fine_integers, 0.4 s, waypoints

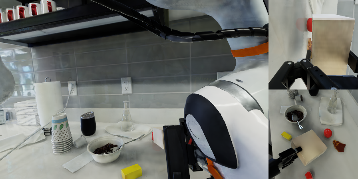R 443 -232 112, 80 53 -29, 26 13 96, 61. Camera -17 -312 333, 88 46 -11, 46 -89 -7
44270,-23226,11219,10521,18827,14294,6098

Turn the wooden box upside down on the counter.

44511,-21531,8777,10687,18690,13623,2062
